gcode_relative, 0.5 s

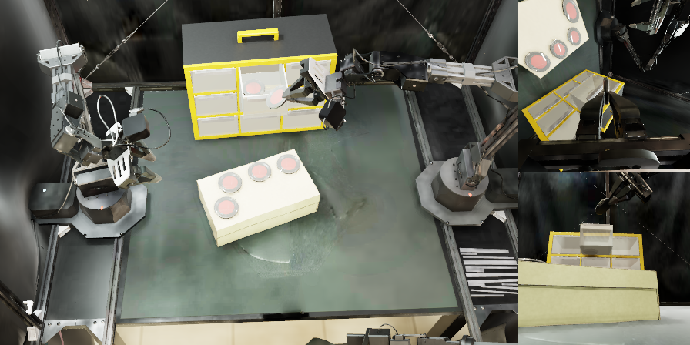R 78 -2 344, 15 80 -58, 0 58 81, 11. L -56 305 265, 14 -68 -72, 97 23 -2, 61. Camera -747 101 1264, 56 -3 -83, -4 -100 0

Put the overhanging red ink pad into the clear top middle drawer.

T1 G91 G1 X50.0 Y20.3 Z9.0 A-6.4 B5.0 C9.3 S0.0
T2 G91 G1 X-0.3 Y0.1 Z0.2
